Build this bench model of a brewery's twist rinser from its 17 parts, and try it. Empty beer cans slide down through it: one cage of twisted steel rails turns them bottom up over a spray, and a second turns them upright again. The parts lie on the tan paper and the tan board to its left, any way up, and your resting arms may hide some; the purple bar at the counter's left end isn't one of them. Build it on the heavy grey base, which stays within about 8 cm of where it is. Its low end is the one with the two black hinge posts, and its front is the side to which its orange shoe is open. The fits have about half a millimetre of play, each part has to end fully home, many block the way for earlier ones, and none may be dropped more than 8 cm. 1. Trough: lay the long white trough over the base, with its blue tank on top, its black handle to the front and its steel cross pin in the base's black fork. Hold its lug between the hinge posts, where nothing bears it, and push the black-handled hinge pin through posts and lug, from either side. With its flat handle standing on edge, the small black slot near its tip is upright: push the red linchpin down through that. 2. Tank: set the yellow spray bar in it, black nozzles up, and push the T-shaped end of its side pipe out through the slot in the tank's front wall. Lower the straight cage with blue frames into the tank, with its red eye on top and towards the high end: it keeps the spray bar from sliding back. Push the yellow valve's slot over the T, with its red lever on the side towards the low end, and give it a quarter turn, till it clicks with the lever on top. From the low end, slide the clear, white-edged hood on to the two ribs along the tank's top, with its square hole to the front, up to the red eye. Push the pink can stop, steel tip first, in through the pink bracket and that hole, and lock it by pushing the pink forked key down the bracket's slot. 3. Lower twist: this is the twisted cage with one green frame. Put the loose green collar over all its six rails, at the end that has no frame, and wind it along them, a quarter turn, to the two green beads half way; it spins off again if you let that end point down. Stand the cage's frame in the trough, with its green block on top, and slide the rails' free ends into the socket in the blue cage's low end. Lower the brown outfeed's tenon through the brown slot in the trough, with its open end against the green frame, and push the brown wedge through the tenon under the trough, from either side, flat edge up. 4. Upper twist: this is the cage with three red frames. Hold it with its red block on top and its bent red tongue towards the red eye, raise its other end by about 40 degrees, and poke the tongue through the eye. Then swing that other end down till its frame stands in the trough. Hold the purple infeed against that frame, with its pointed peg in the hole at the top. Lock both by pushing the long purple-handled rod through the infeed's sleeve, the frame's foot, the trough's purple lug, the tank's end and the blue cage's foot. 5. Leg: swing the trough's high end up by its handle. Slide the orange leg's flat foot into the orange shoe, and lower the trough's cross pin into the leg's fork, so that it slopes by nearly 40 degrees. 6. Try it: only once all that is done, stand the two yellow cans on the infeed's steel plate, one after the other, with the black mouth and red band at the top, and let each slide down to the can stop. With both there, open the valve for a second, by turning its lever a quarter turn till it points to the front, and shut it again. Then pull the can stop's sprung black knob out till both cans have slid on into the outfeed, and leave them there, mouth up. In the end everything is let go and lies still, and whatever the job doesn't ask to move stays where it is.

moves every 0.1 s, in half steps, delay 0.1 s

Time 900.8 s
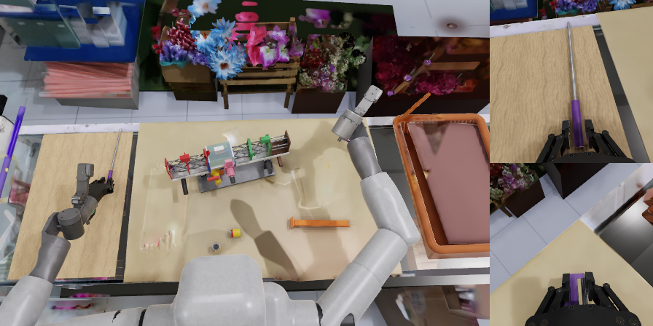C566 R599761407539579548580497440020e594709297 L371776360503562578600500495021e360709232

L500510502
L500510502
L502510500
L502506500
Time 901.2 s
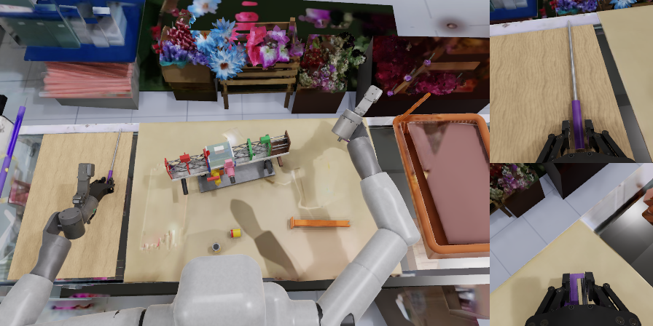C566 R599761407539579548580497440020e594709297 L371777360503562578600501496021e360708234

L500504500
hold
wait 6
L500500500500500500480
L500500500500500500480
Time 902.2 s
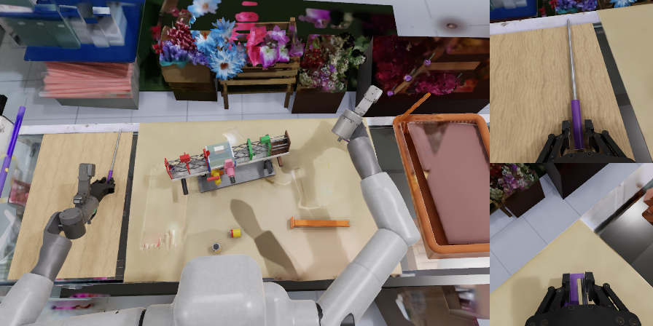C566 R599761407539579548580497440020e594709297 L371778360503563578600500495016e360708234

L500500500500500500490
L500500500500500500490
L500500500500500500490
L500476500
L500450500
L499456504
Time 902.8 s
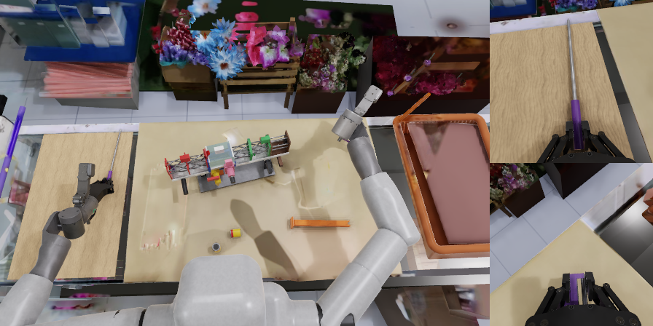C566 R599761407539579548580497440020e594709297 L371776359503564577600501495011e360708233

L501476506
L502494502
L500494502
L500494502
L500494502
L500494502
L500494502
L500494502
L500496502
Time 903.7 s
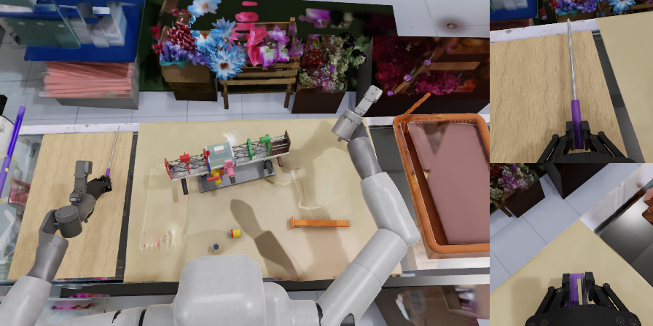C566 R599761407539579548580497440020e594709297 L371772360503563578600500496011e360709232

hold
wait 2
L498496504502500500490e500500500
L492486513508502501490e500500500
L485474526516504500490e500500502
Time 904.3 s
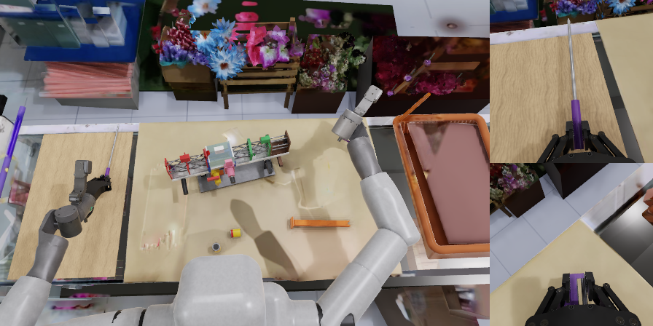C566 R599761407539579548580497440020e594709297 L371771361503562579600501495011e360709232

L475464535522504501490e499500504
L471456539526508503490e499500506
L471446541530514506490e499500508
L469438538533518510490e499498508
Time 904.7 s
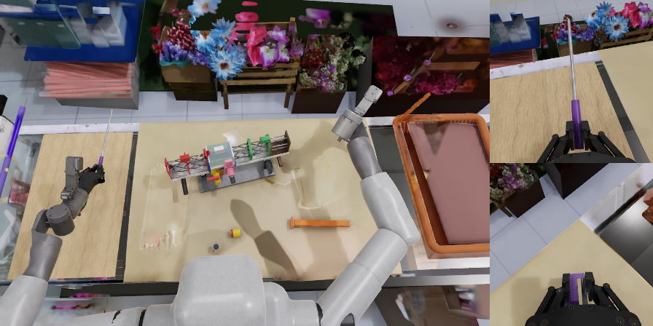C566 R599761407539579548580497440020e594709297 L367762368508546588599504489011e360709233

L472434531536522515490e499498508
L478438517536526519490e499498508
L484446502531530524490e499498508
L491456489528534530490e499498508
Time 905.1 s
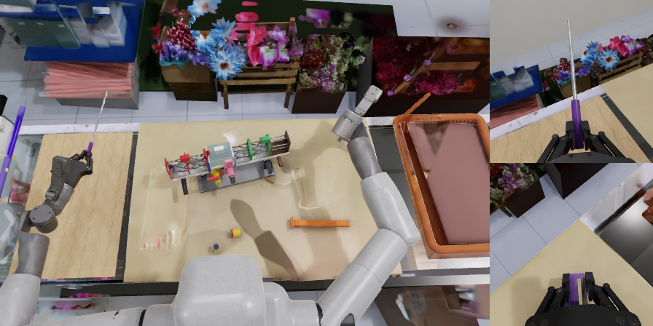C566 R599761407539579548580497440020e594709297 L363747374522523595594521474011e360709234

L497472475524538533490e499500508
L503492462518540537490e499500510
L502506450515540538490e499498508
L501524442509540539490e499498508
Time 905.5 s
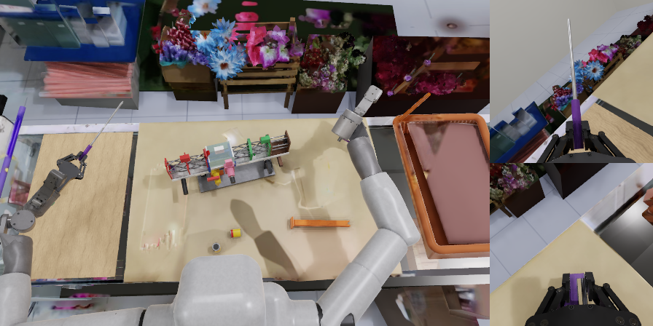C566 R599761407539579548580497440020e594709297 L364742367545515588574549454011e360708235

L496542435503538541490e499498508
L492546434501536540490e499498506
L486550434499532536490e499498506
L483546441496526532490e499498504
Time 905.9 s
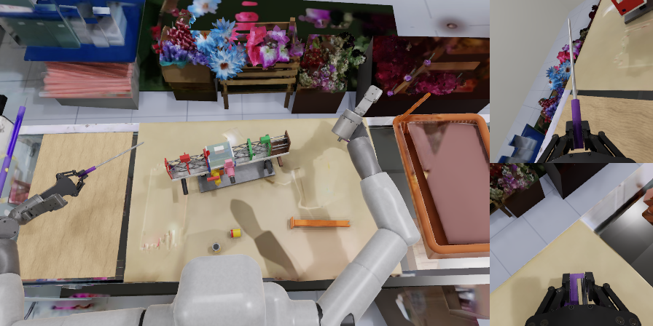C566 R599761407539579548580497440020e594709297 L364750353562529572540568438011e360708237

L482544449495520526490e499498504
L485530462498516518490e499498504
L489522476497508512490e500498502
L495508491e500500500
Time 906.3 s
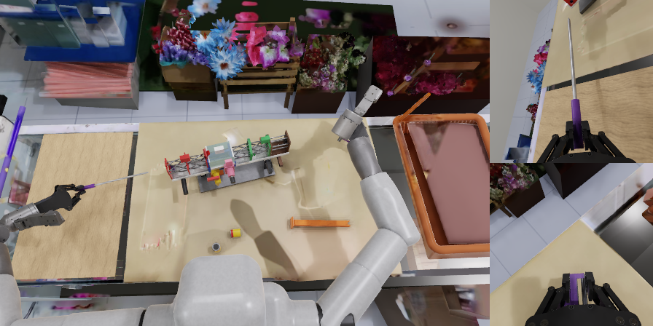C566 R599761407539579548580497440020e594709297 L361758343566542562518572433011e360708238

hold
L500504498
L500504498
hold
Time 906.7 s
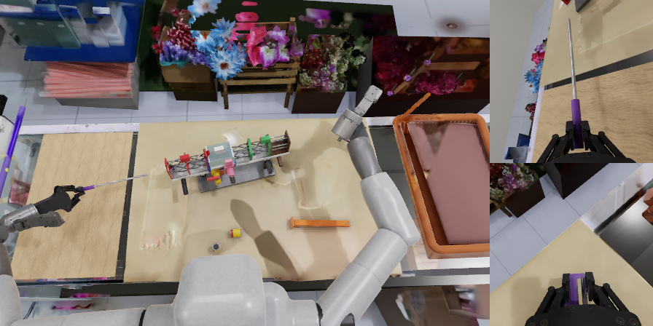C566 R599761407539579548580497440020e594709298 L361758343566543562517572432011e360708237

hold
R498498502500498498490e500500500
R491496509502496496490e498502502
R479492520505492495490e493502505
R466486530509488493490e489504509
R453482538511484491490e484508512
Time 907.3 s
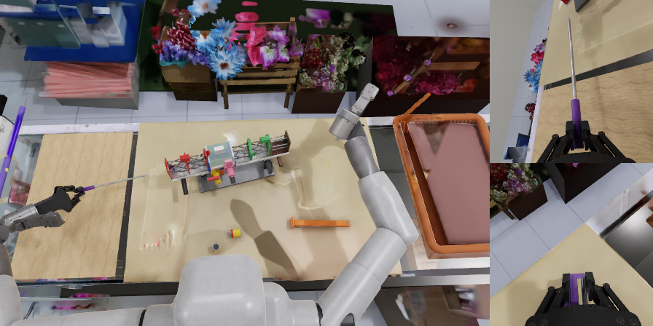C566 R596759410539576552582496443020e592710299 L361758343566543562517571432011e360708237

R438478545513482490490e480510516
R423472549516478486490e478510517
R411464553520474486490e476512517
R396460553522470487490e471514519
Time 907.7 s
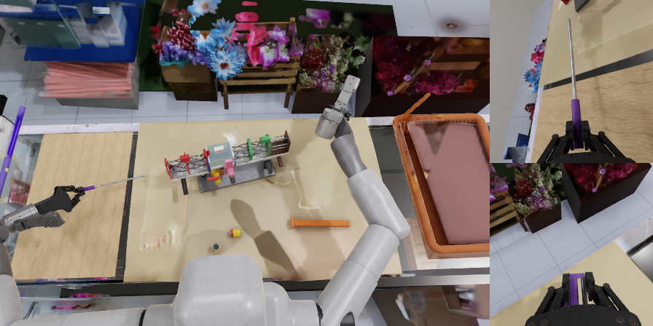C566 R583753420538565565589493455020e588711302 L361758343566543562517571432011e360708237

R383454552524468485490e467514520
R365448547524466483490e463514522
R352442542526464483490e459516523
R338438534528462483490e457516521
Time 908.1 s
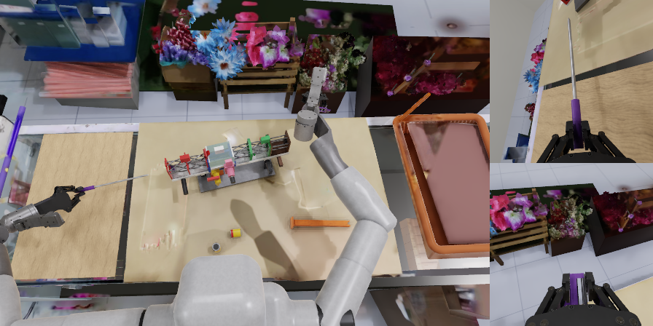C566 R558741431528547584596487476020e581714306 L361758343566543562517571432011e360708237

R330434523530460484490e455518519
R319430509530458484490e453518518
R315428495530458486490e452518516
R309424480532458486490e450518514
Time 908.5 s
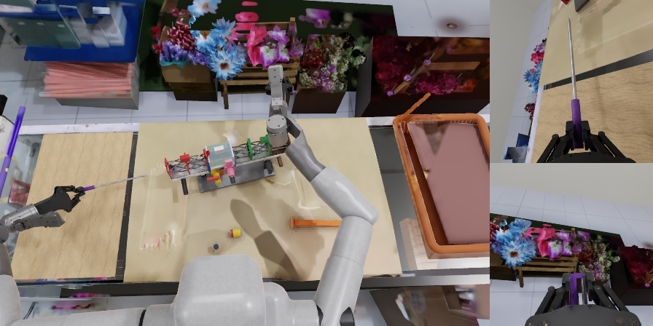C566 R523726435505524597597477500020e572717310 L361758343566543562517571432011e360708237

R311424464532458484490e450518514
R313424448532458484490e450518510
R321424435532460486490e449518508
R328426424532462488490e449518506
